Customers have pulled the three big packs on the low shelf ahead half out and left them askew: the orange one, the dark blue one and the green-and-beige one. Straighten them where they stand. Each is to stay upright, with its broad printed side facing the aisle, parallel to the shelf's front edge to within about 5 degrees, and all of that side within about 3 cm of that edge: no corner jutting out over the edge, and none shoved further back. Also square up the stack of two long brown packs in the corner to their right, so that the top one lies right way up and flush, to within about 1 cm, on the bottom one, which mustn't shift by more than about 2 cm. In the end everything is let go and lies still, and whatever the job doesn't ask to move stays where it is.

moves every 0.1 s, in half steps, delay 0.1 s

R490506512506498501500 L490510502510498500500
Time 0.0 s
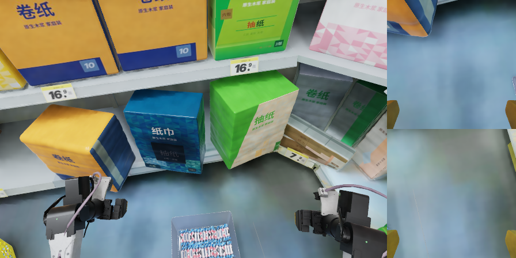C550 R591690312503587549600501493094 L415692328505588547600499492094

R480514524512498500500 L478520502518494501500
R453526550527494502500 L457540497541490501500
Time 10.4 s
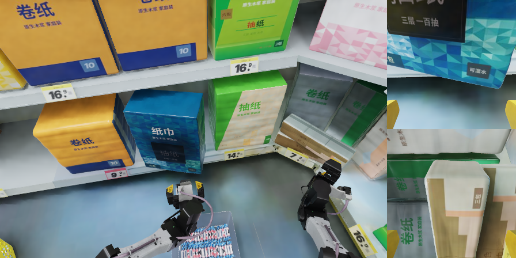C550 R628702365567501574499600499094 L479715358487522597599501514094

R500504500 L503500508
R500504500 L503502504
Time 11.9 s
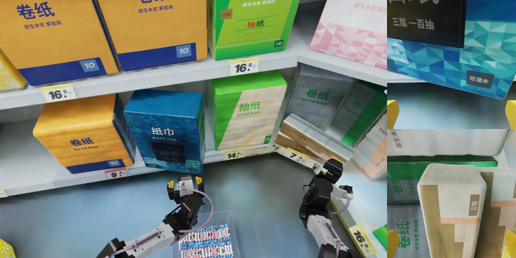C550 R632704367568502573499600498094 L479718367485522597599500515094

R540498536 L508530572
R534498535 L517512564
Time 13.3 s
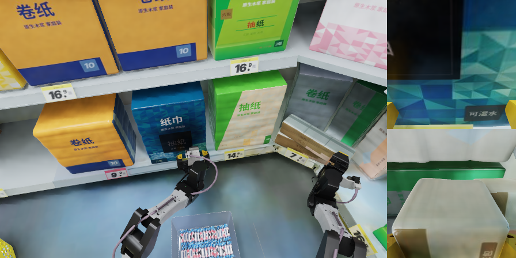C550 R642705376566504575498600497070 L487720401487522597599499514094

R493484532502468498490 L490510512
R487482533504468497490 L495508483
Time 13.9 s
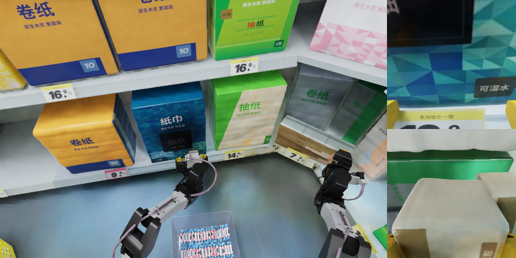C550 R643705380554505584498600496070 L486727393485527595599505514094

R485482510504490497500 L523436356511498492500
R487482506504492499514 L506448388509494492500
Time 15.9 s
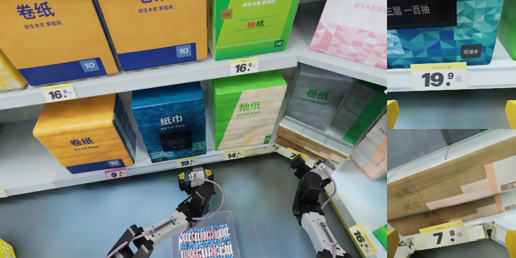C550 R613706373551517584579531446093 L490720374486523596599503514094

R496482523471506448500 L495484483
R505480534484506466500 L494486491
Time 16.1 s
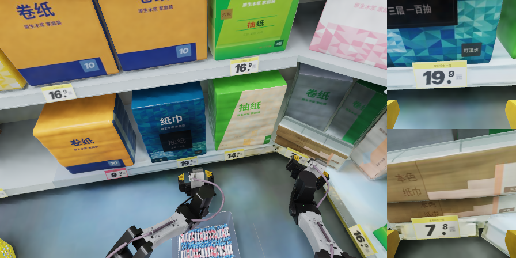C550 R611706373553517583582513445093 L490720372486523596599503514094

R507494533489506480500 L495492493
R503498520492504489500 L497496492
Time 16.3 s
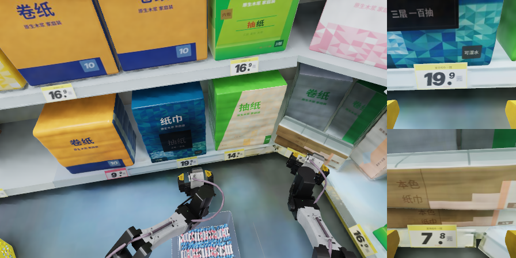C550 R612705377555517582583503444093 L490719372485522596599502514094

R501494508497504492500 L497496494
R498488500499504494500 L497496494
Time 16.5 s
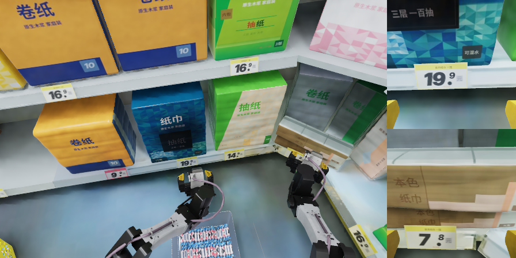C550 R612706378555517582583502444093 L490719372485522596599502515094

R498490498501504494500 L497496494
R498490498501504496500 L497496494
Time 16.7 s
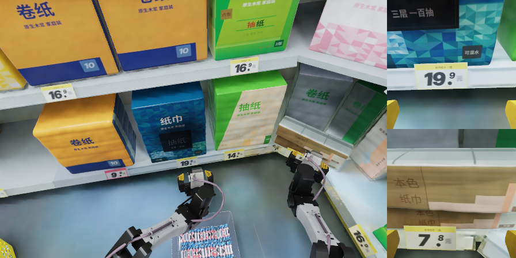C550 R613706379555517582583501444093 L489719372485522596599502515094

R498492498 L497496494
R498492498 L497494494
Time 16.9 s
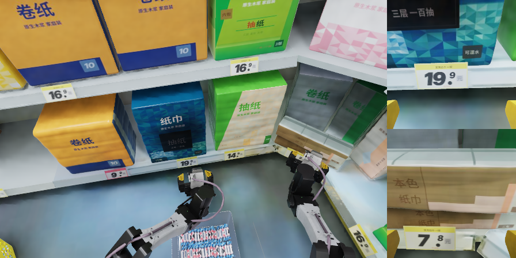C550 R613706378555517582583501444093 L489719372485522596599502515094

R498492498 L499494496
R498492498 L500496498
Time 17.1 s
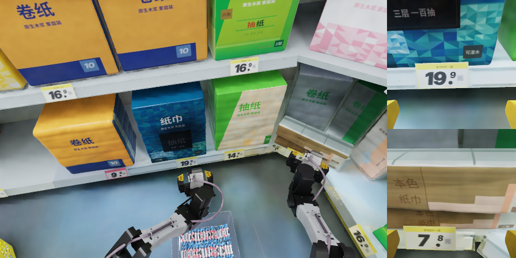C550 R613706378555517581583501444093 L489719372485522596599502515094

R498492498
R496494501
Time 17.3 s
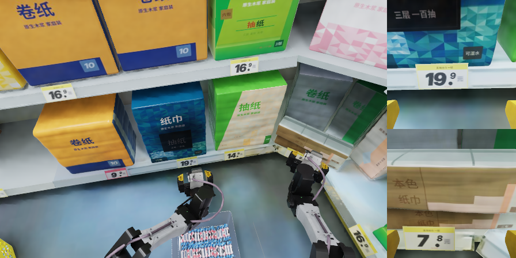C550 R612705378556516581582500443093 L489718372485522596599501515094

R498494500
R500496500
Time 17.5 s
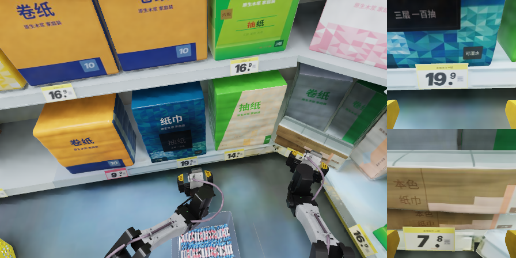C550 R612705378557516581582500443093 L489718372485522596599501515094

hold
R500496500
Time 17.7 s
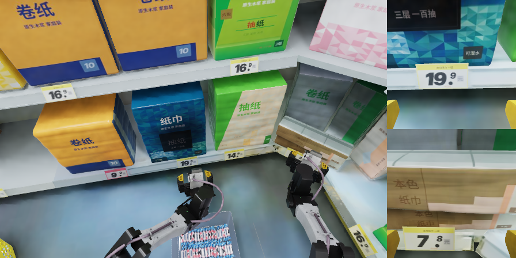C550 R612705378557516581582500442093 L489718372485522596599501515094

R500496500
R500496500
R500496500
R500496500
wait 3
R506498511
R513500520
R527504540500498500500
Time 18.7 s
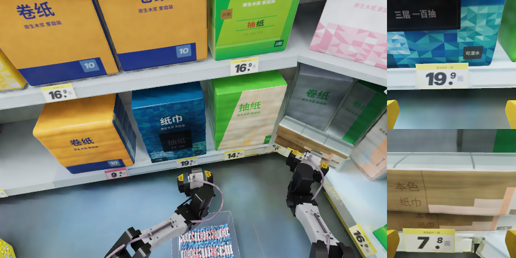C550 R612703380557515581582500442093 L489718372485522596599501515094

R537514555496496501500
R542518556496496501500
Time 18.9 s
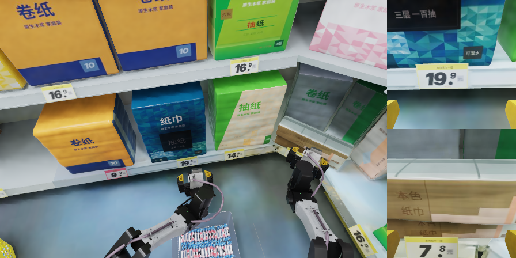C550 R615703384557514581581500442093 L489718372485522596599501515094

R541518552496494501500
R531516544496494501500
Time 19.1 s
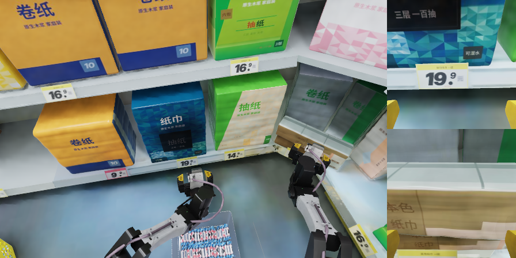C550 R618704387558514580581500442093 L489718372485522596599501515094

R524514537496494501500
R521514531496494501500
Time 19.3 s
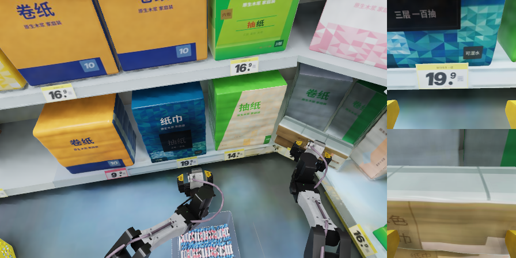C550 R620704391557514581581500442093 L489718372485522596599501515094

R521514531494494501500
R521516527494494501500
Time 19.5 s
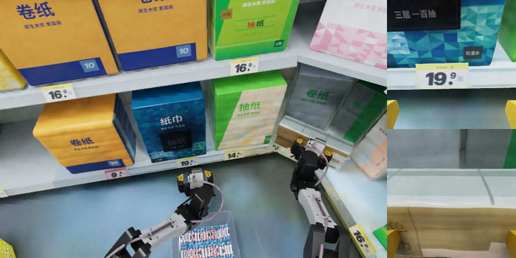C550 R622704394557514581582500442093 L489718372485522596599501515094

R518516525496496503500
R515518518496496503500
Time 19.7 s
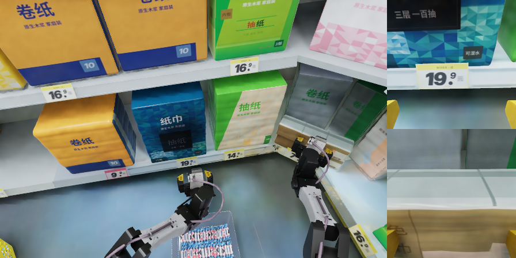C550 R623703396557514581582500443093 L489718372485522596599501515094

R512518512496496503500
R503518495494496503500
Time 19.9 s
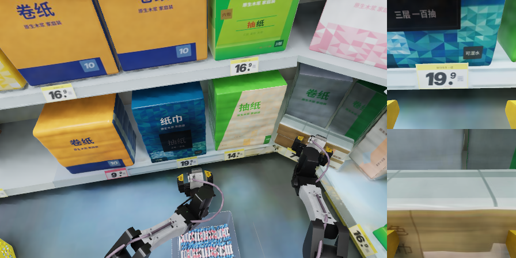C550 R623703396557514581582500443093 L489718372485522596599501515094

R495518483494496503500
R472518452494496503500
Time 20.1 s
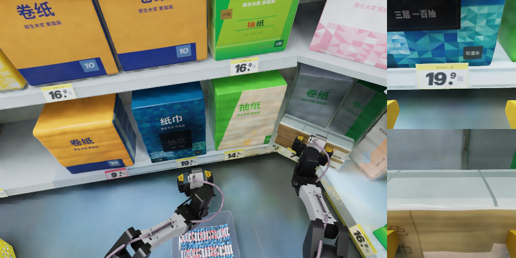C550 R623704397557514581582500443093 L489718372485522596599501515094

R450518419494496503500
R439498397
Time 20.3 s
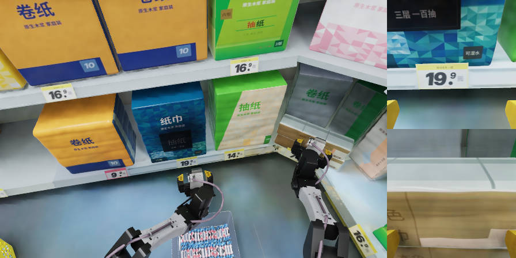C550 R622708393556517581582498443093 L489718372485522596599501515094

R426476393
R443478410
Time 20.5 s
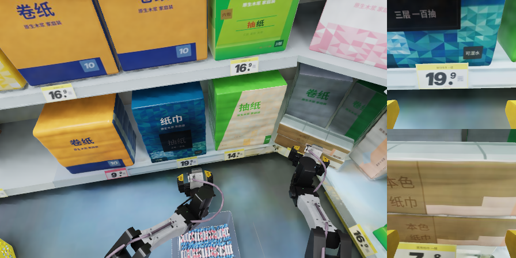C550 R616708386555517582583498445093 L489718372485522596599501515094

R462492427
R484506454
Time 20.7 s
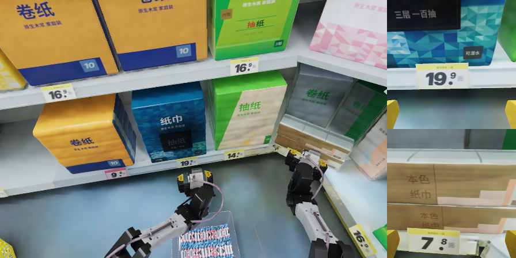C550 R611704379554515583584498446093 L489718372485522596599501515094

R495512470
R499508480
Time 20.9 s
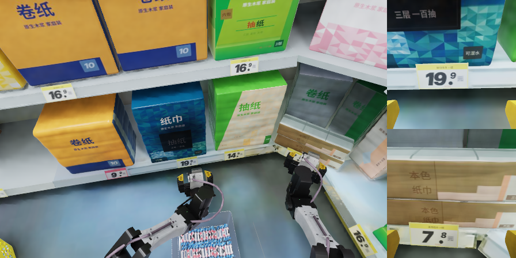C550 R610705377554515582584498445093 L489718372485522596599501515094

R499504480
R499504482
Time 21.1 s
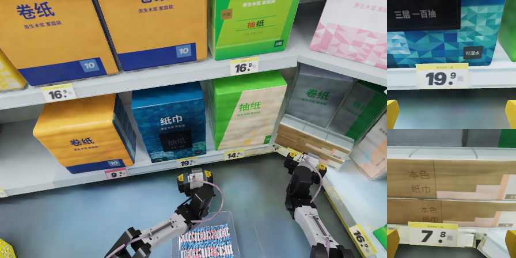C550 R610705377555515582583498445093 L489718372485522596599501515094

R499504482
R499504482
R499504482
R497504482
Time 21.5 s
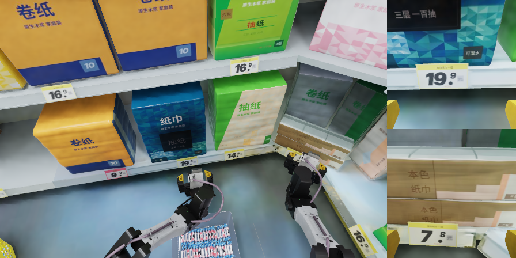C550 R610705377555516582583498445093 L489718372485522596599501515094

R498502486
R498502490
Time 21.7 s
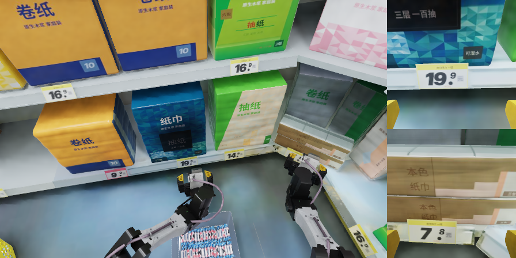C550 R610705376555516582583498444093 L489718372485522596599501515094

R499504492
R499502494
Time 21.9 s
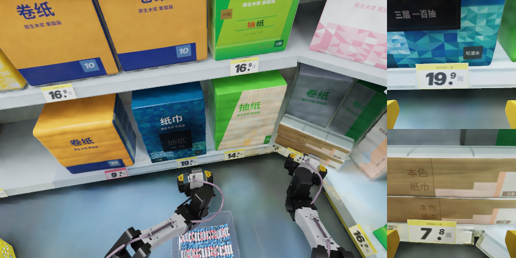C550 R610705375555516582583498444093 L489718372485522596599501515094

R499500494
R499500494
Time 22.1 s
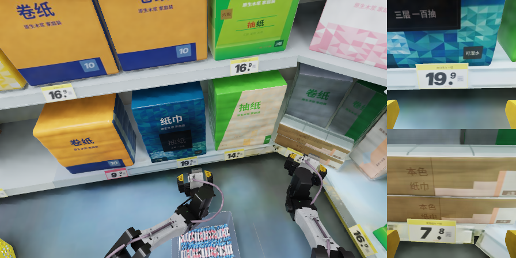C550 R610705375555516582583499444093 L489718372485522596599501515094

R499500494
R499500494
R499500494
R499500496
hold
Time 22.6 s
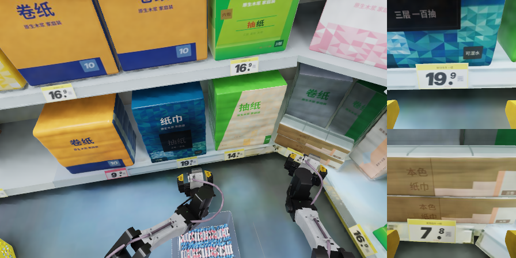C550 R610705375555516582583499444093 L489718372485522596599501515094

R500504498
R500504498
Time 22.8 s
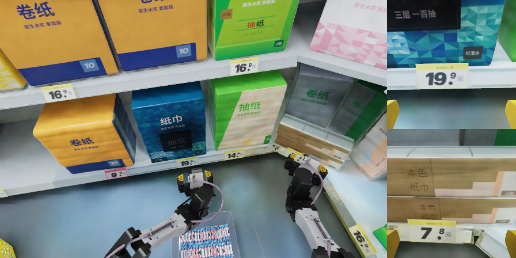C550 R610705375555516582583499444093 L489718372485522596599501515094

R500504498
hold
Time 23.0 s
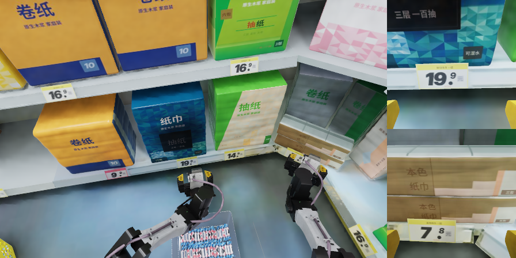C550 R610705375555516582583499444093 L489718372485522596599501515094

hold
hold
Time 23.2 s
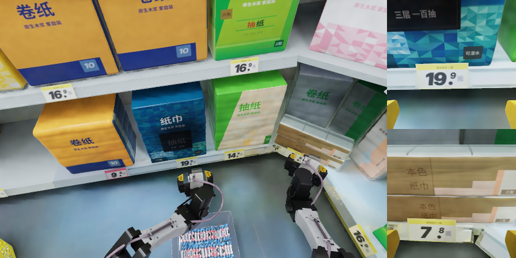C550 R610705375555516582583499444093 L489718372485522596599501515094

hold
hold
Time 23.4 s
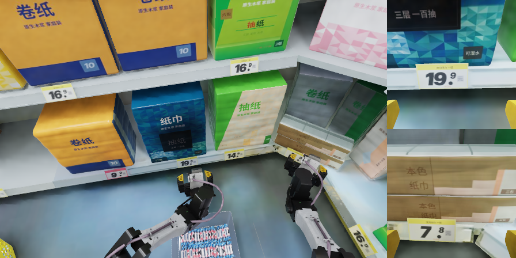C550 R610705375555516582583499444093 L489718372485522596599501515094

hold
hold
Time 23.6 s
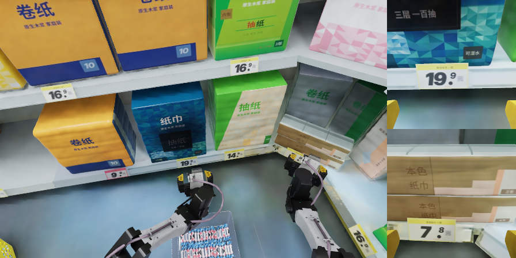C550 R610705375555516582583499444093 L489718372485522596599501515094

hold
hold
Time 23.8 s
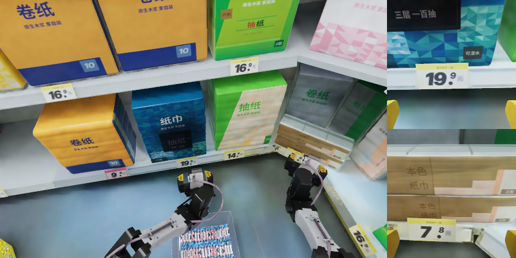C550 R610705375555516582583499444093 L489718372485522596599501515094

done
